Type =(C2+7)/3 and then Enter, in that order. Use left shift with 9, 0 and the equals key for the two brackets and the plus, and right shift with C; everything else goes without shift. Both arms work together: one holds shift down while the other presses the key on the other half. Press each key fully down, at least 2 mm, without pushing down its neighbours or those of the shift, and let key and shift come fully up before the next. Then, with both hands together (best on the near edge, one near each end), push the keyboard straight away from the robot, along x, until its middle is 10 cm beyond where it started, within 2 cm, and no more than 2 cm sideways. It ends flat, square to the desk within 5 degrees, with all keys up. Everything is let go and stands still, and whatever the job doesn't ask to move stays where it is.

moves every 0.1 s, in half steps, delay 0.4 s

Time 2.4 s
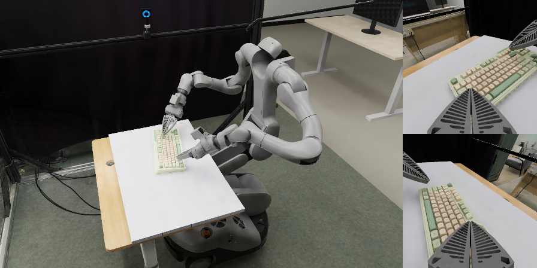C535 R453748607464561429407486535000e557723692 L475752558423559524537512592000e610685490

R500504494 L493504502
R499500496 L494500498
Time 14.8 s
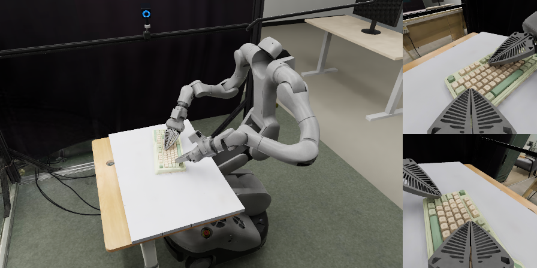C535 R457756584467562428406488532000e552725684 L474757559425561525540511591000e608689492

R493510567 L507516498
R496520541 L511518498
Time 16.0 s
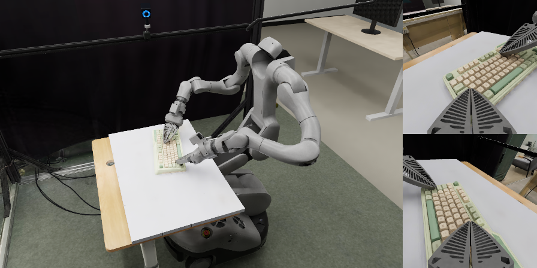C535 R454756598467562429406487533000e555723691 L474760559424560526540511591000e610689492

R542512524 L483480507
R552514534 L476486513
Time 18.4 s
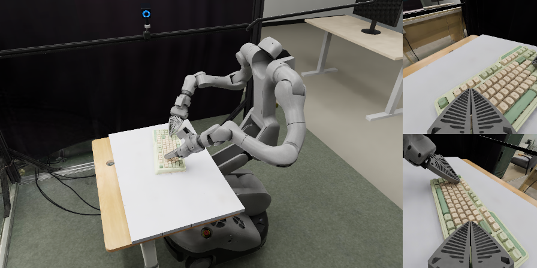C535 R461755615467562429406488533000e566720699 L459756568424560526540511591000e593697497

R499516508 L568504529508522518530e569472491
R494496504 L569510527509522516520
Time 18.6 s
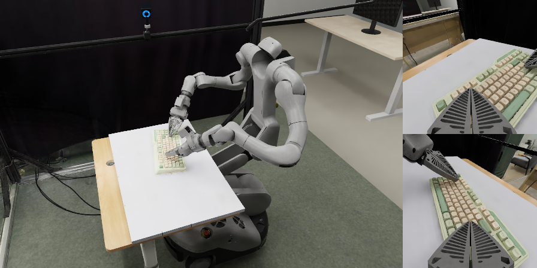C535 R461756615467562429406488532000e567720699 L462755570423556532545511589000e597695495

R489478500 L570514530510522514500
R506476506493498502500 L566514528507522515500
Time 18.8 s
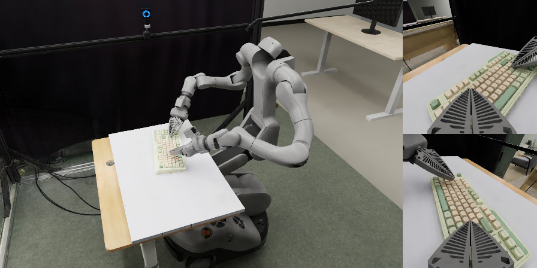C535 R461757615467562429406487532000e567720699 L468753573423550539551512585010e604692493

R521478514485494505500 L566514528507522517500
R551496525479488505500 L553514524508516513500
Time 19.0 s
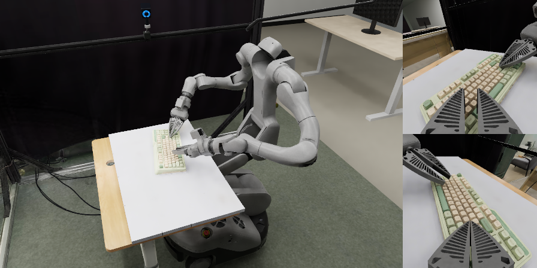C535 R461757615467562428406487532000e567720699 L475754576423543547557513581029e610689492

R561498531475486506500e573484516 L537512516505510508500
R549504524482492504500e553482517 L520506509502506505500
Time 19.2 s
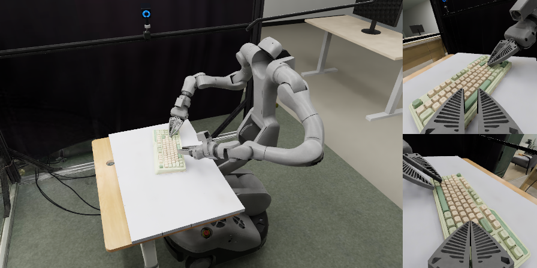C535 R462753615467559426406487532000e569720699 L483755580425536556564515575029e614688492

R542512524485494505530 L509500505
R537510522483492505530 L501498503
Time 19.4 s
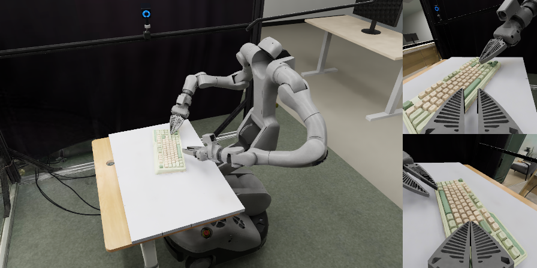C535 R467752618470552420405488528000e575719700 L488757582427532560567516572029e616689493

R535510521486492503520e521488512
R525506518488496504500e512484519 L499496502
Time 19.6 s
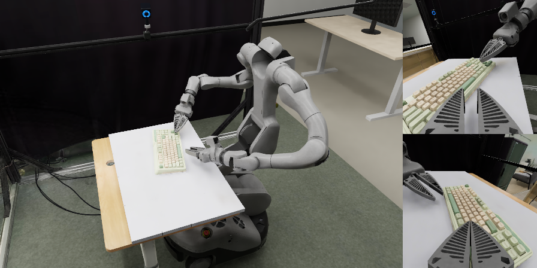C535 R471752620471547417404488526000e579718701 L490758582428531562568517571029e616689493

R520508516492496504500 L499496502
R516510510495496502500 L499496502
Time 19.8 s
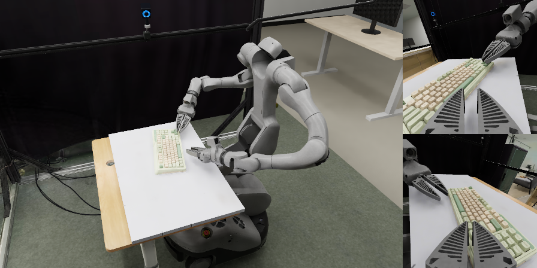C535 R476753622474540412404488523027e583717702 L490758582428531562568517571029e616689493

R512506507495498502500
R511504506493498502500e501486522
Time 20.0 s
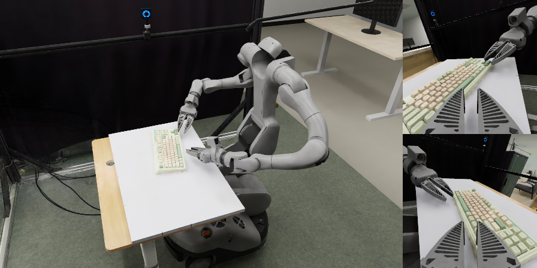C535 R477753623474537411403487523028e584716702 L490758582428531562568517571029e616689493

R511506506e497482526
R509510510499498502500
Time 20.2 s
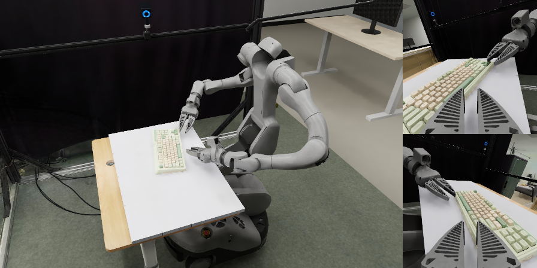C535 R479754624475535410403487521028e584716703 L490758582428530562568517571029e616689493

R509506505497498501500
R509504505496498501500
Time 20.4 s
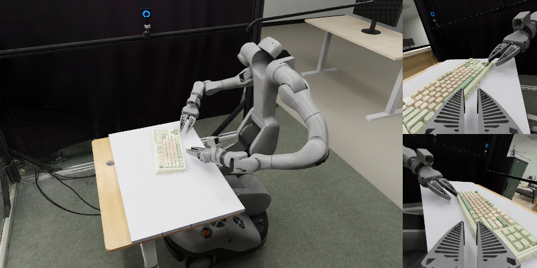C535 R480754624476532408403487521028e584715704 L490758583428530562568517571029e616689493

R506502502e496488518
Re493488519
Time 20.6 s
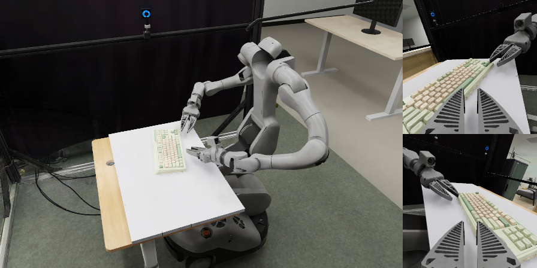C535 R481755625476532408403487521028e584714706 L490757583428530562568517571029e616689493

R501504503
hold
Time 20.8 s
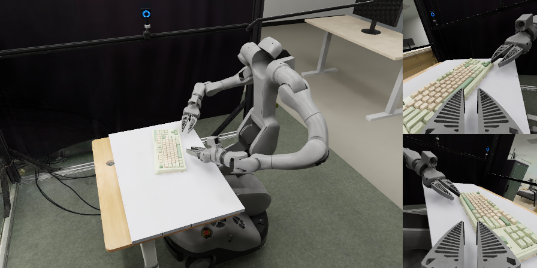C535 R482756626477531408403487520028e584713707 L490757583428530562568517571029e616689493

hold
hold
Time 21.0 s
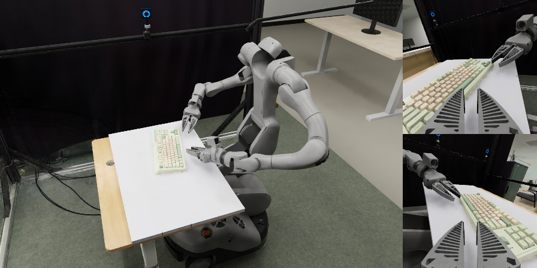C535 R483755626477530407403487520028e584712708 L490757583428530562568517571029e616689493

hold
R496512501 L496512499
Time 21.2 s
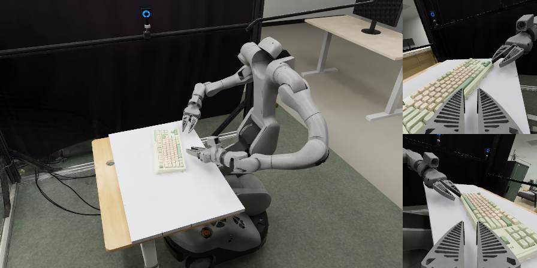C535 R482756626477530407403487520028e584712708 L490757583428530562568517571029e616689493

R492524499 L492526499
R486528497 L485530499
R482528496 L482526498
R480516501e472500507 L484514492
R479504505e473494516 L486502491
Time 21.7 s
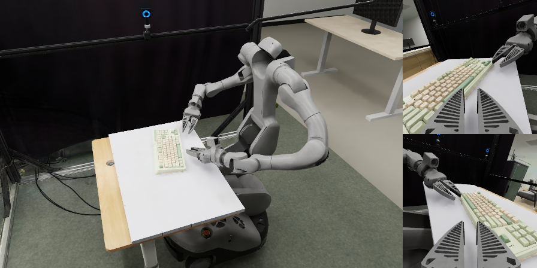C535 R482758626477530407403488520028e583713707 L489760582428530562568517571029e615691494

R478498507499498502500 L490498488
R479496505 L488498485
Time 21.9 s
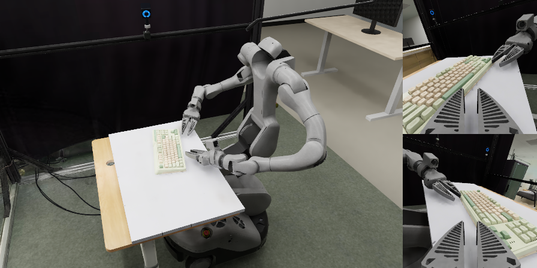C535 R481761625477530407403488520028e581714707 L488763582428530562568517571029e614693495

R472496507500496500500 L486500480
R468496507 L483500477
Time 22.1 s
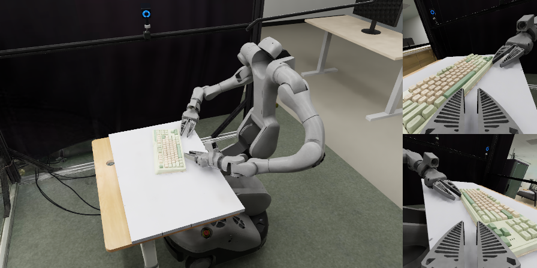C535 R479762626478530407403487520028e579714708 L487764581428530562569517571029e614694495

R463496508501496503500e454494511 L482498474
R466496507e452492515 L482498474
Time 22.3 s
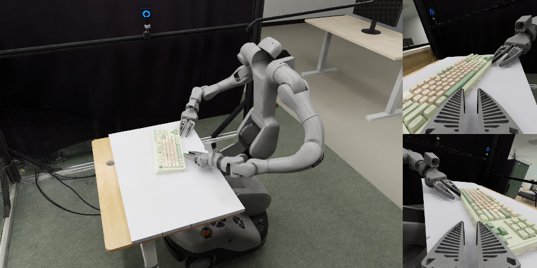C535 R478762626479530407402488518028e576714708 L486764580428530563569517570029e613694495

R462494510501496503500 L482498474
R461494509 L482498474
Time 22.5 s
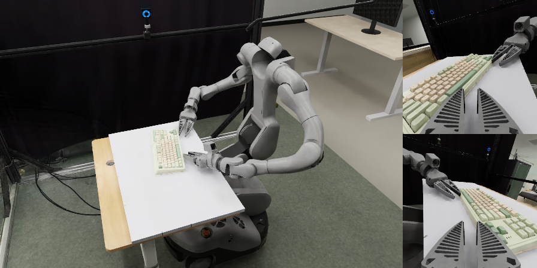C535 R476762627480530407402488517028e573714708 L485764579428530563569517570029e613694495

R461494507 L482496474
R464494506499500502500e459490507 L482496474
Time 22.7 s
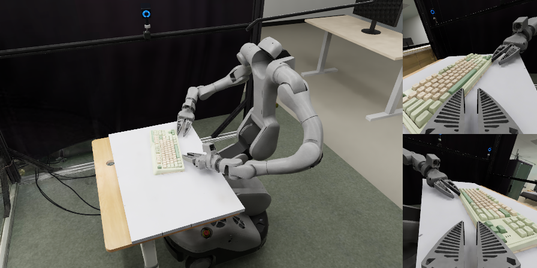C535 R473763627482530406402488515028e569714709 L484764577429530563569517570029e612694495

R464494506e460488511 L482496474
R461494509 L482496474
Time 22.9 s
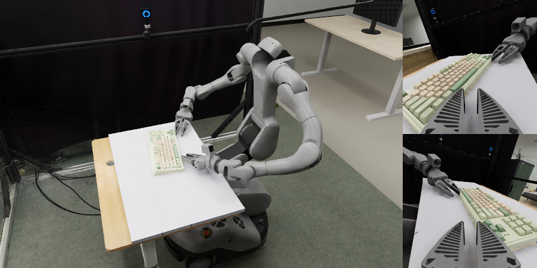C535 R470762628483530406402488514028e565714708 L483764575428530563569517570028e611694495

R461494509 L484496475
R464492506 L484496475
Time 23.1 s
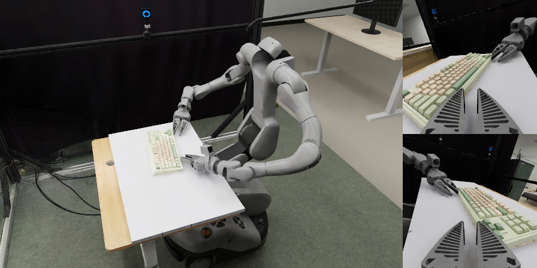C535 R468763628484529406402488513028e562714709 L482764574429531563569517570029e610694495

R464494506e465492502 L484496475
R464494504e464488504 L484496475
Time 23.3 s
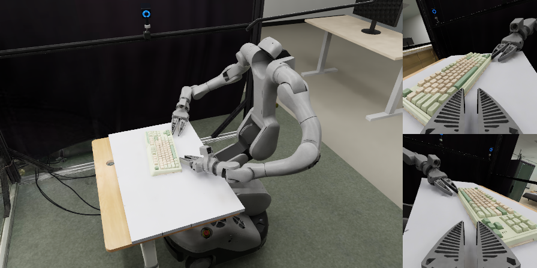C535 R464763629484530406402487513028e558713709 L480764571429531563569517570029e610694495

R461492509 L484496475
R459490508 L484496475
